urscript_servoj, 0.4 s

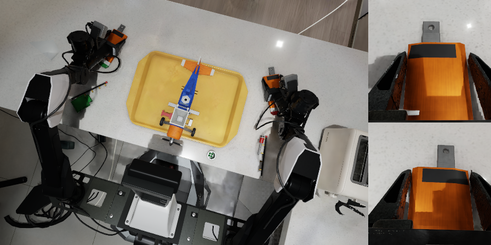R joints -3 122 -84 -32 28 -14, 597 -288 10, 78 41 -47, 47 -88 0, 64. L joints 6 117 -77 -35 -16 7, 587 343 12, 85 -20 -49, -22 -97 0, 64. Camera 275 -35 810, 8 3 -100, 29 -96 -1
servoj([-0.0602, 2.1274, -1.4696, -0.5522, 0.4922, -0.2359]) # right
rq_move(94) # right
servoj([0.1019, 2.0460, -1.3357, -0.6138, -0.2861, 0.1264]) # left
rq_move(94) # left

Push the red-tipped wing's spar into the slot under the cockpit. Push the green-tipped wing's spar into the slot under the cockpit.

servoj([-0.0608, 2.1311, -1.4600, -0.5647, 0.4921, -0.2350]) # right
rq_move(61) # right
servoj([0.1019, 2.0467, -1.3351, -0.6167, -0.2861, 0.1264]) # left
rq_move(196) # left
